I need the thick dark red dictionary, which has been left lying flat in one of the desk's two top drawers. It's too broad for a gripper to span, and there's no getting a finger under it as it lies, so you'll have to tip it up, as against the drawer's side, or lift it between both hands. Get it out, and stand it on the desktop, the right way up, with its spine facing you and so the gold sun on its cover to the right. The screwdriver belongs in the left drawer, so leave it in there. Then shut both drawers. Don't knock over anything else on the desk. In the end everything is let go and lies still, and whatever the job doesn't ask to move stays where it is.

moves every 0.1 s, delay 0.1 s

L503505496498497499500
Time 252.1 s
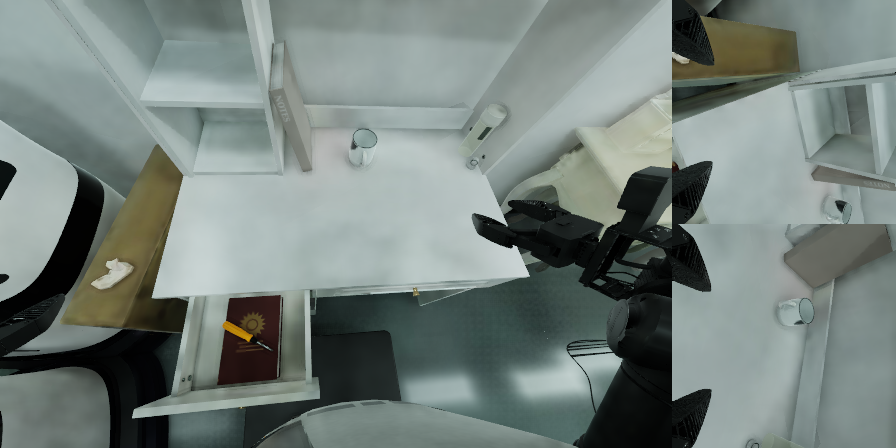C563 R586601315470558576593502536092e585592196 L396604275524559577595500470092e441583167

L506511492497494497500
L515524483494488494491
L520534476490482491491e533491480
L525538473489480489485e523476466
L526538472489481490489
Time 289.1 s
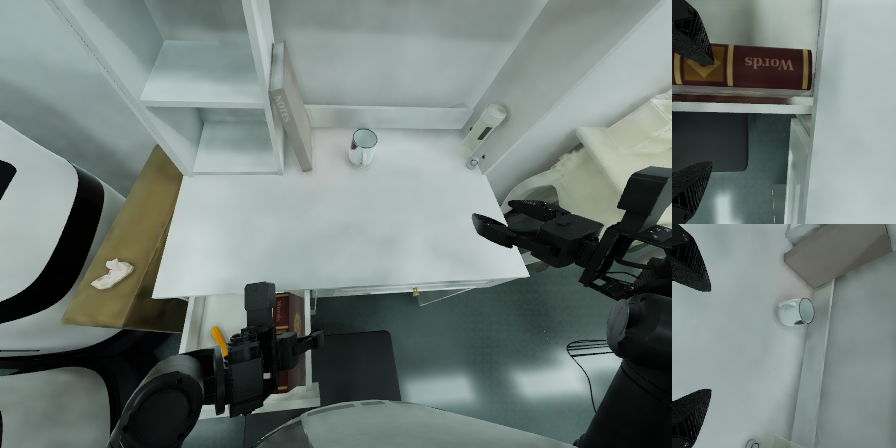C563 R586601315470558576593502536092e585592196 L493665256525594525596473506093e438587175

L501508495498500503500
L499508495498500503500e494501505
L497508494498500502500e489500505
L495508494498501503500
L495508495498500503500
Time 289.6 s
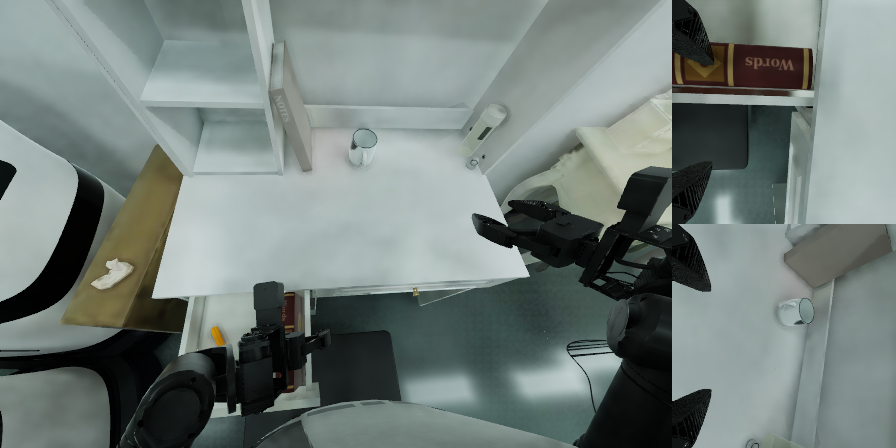C563 R586601315470558576593502536092e585592196 L496665256525594525596473506093e438588176

L497508495498500503500
L497508495498500503500
L497508495498500503500e493500505
L496508495498500504500e491500505
L495508495499501504500
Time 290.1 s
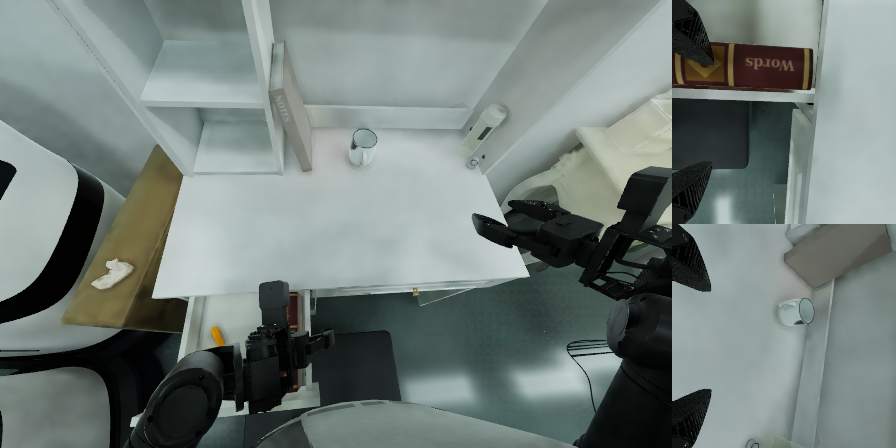C563 R586601315470558576593502536092e585592196 L498665257524594524596474507093e438588178

L496508495
L495507496498500503500
L495507496498500503500
L497507496e496500504
L496507496e493500504
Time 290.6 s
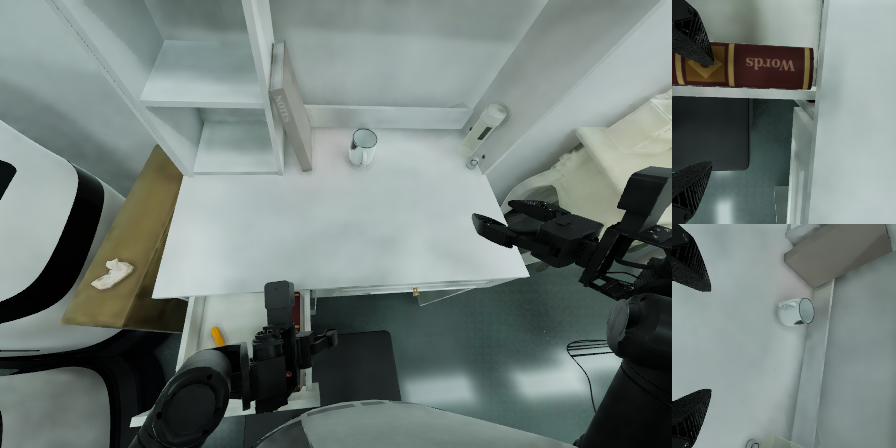C563 R586601315470558576593502536092e585592196 L500666256523594524597475507093e438589179

L493507496499501503500
L492507497499500503500
L491507497
L491507497
L491507497
L491507497
L491507497
L491507497
L491507497
L491507497
L491507497
L491507497
L491507497
L490500498
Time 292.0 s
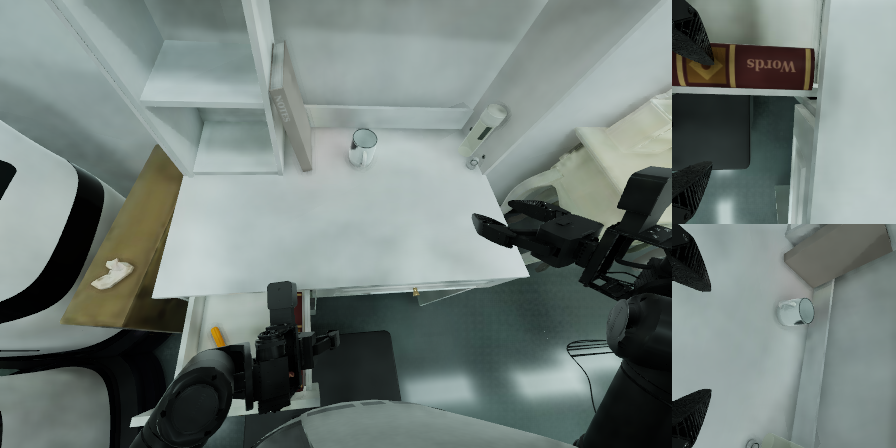C563 R586601315470558576593502536092e585592196 L500666256523594524597475506093e436589180

L489494499499500503500
L485495504501500505500
L479499508503500507500
L471504511504499511500
L466507515505498513500
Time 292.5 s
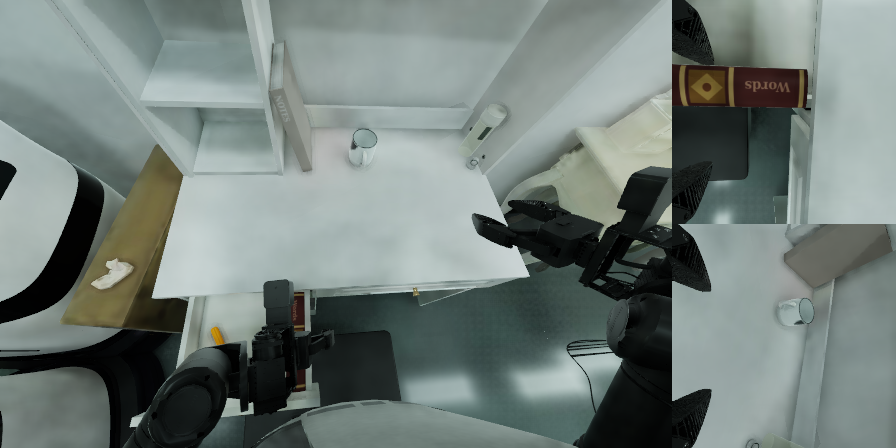C563 R586601315470558576593502536092e585592196 L495664257516595525598482505093e436589180

L476515510504499510500
L484522504502500507500
L492531498500500505500
L494537498499499504500
L496532496499500503500
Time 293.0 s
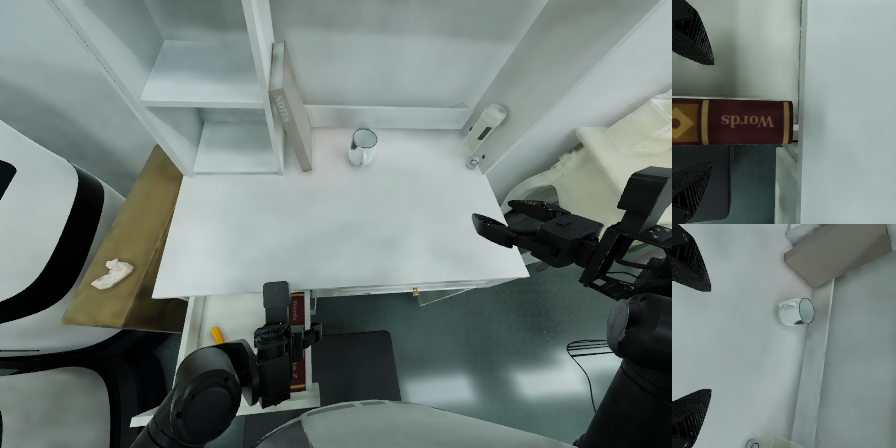C563 R586601315470558576593502536092e585592196 L487676261504595530600494506093e435589181

L496524497
L496512498
L495505499
L495502501
L495502501
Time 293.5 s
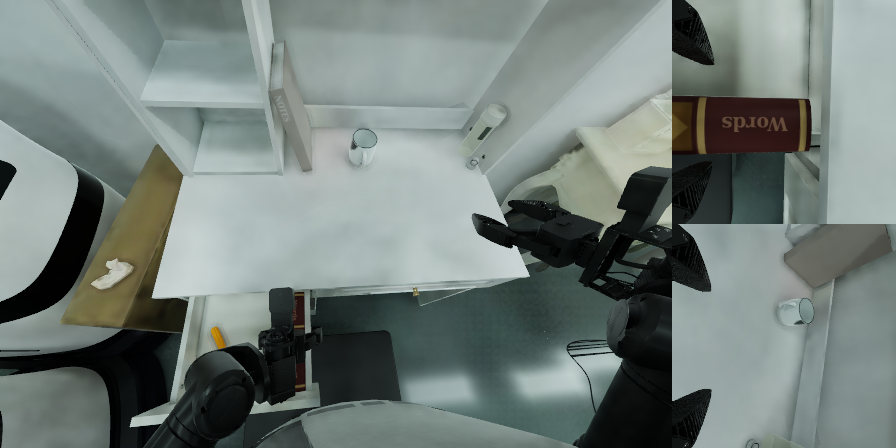C563 R586601315470558576593502536092e585592196 L487682260503595530600495506093e436590183

L495502501
L495501501
L496501501
L497501500
L498501500
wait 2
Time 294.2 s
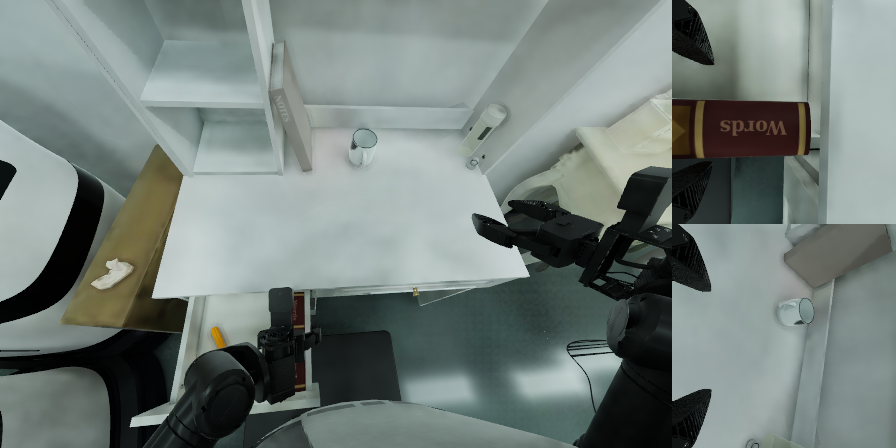C563 R586601315470558576593502536092e585592196 L487682260502595530600496506093e437590183

L503500500499500502500
L508499499499500504500
L510499499499500502460
L507500498499500500460
L501500499500500500460
L501500500500501500460
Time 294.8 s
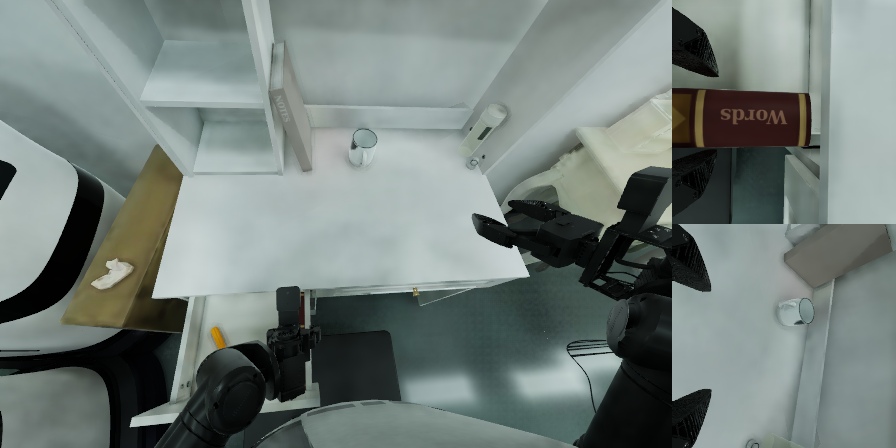C563 R586601315470558576593502536092e585592196 L488682260498596529600500507065e439591183

L501500499500501500460
L500500499500500500460
L500500499500500500460
L500500499500500500460
L500500499500500500460
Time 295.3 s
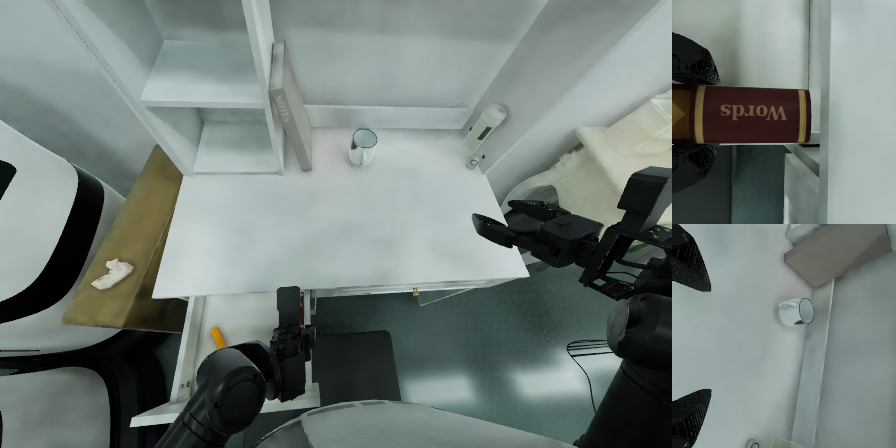C563 R586601315470558576593502536092e585592196 L489682260498596529600500506046e439591183

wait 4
L499497496
L497494491
L492484492501500498490
L488476496502500497490
L482468500503500496490
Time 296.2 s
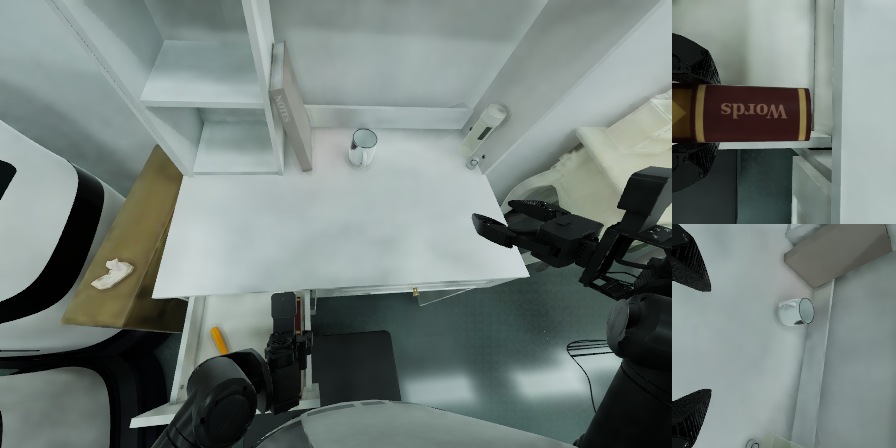C563 R586601315470558576593502536092e585592196 L486678256500596529600498506046e435588180

L480463500504500494490
L477461500505499494490
L476460499504499495490
L475459498504499496490
L473458498505500496490
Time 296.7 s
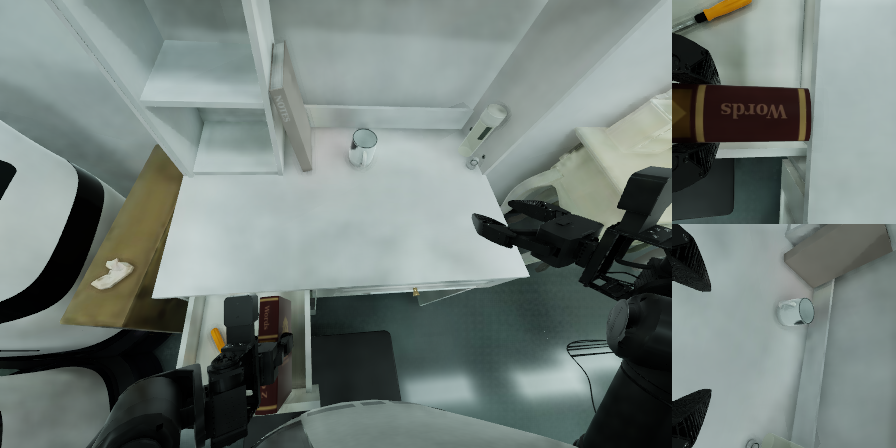C563 R586601315470558576593502536092e585592196 L475658255509593535599488506046e420575171

L472458496505499497490
L470456495505499497490
L472457495506499497490
L471458496506499498490
L476461503513498501490
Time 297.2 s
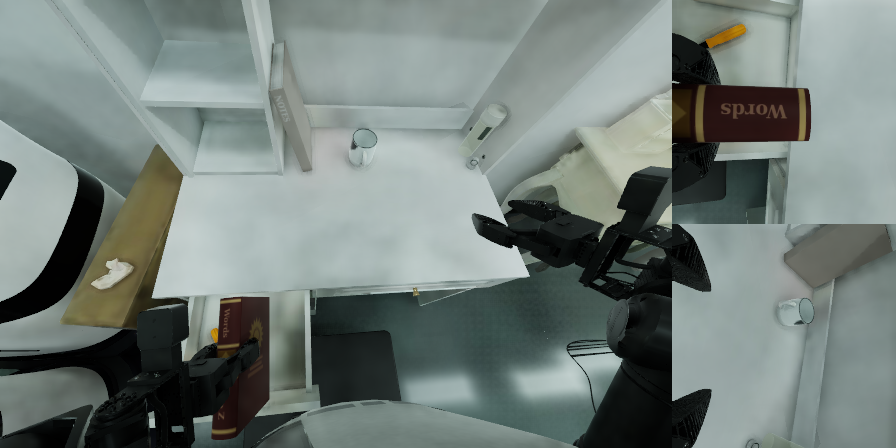C563 R586601315470558576593502536092e585592196 L462638252515589542598480506046e409552160

L480463510519497503490
L485463511522494503490
L488463513524494503490
L489468523527494504490
L489473532529495505490
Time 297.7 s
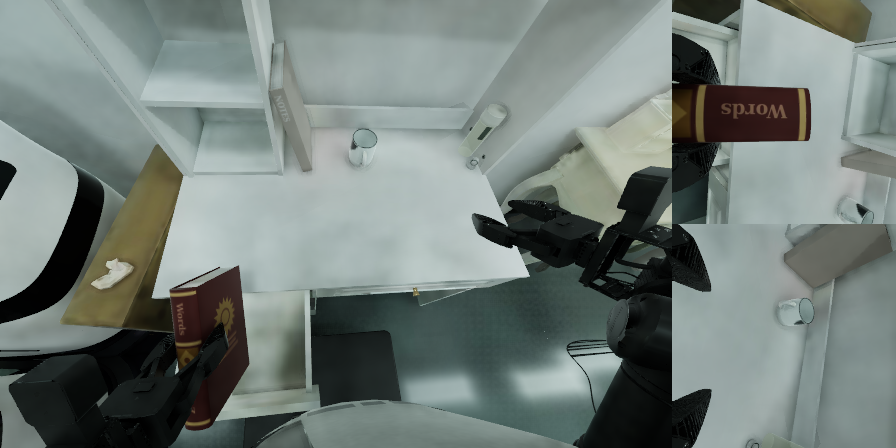C563 R586601315470558576593502536092e585592196 L452619261505563577599486505046e419537146

L489480544531495506490
L488482554533495507490
L490489560532496507490
L491495562531497507490
L493503560529498506490
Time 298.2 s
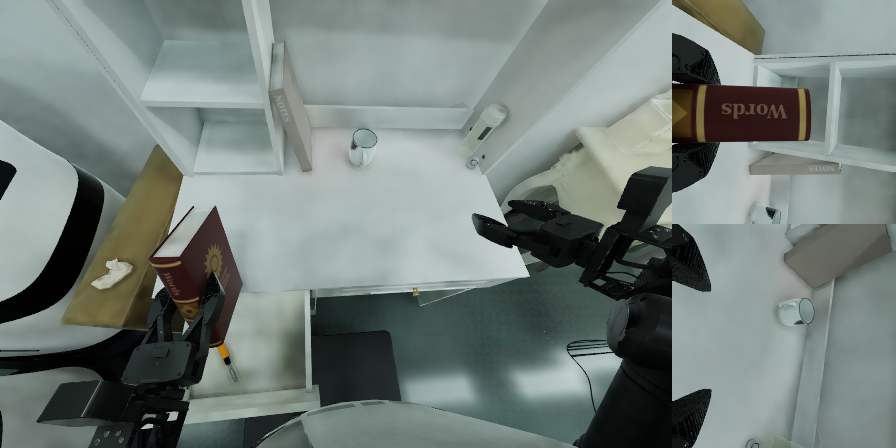C563 R586601315470558576593502536092e585592196 L447613287494514599600496506046e432561152

L494509557526498504490
L496512551523499504490
L497510548521499504490
L497506537516499503490e504534567
L498503528511499502490e498520554
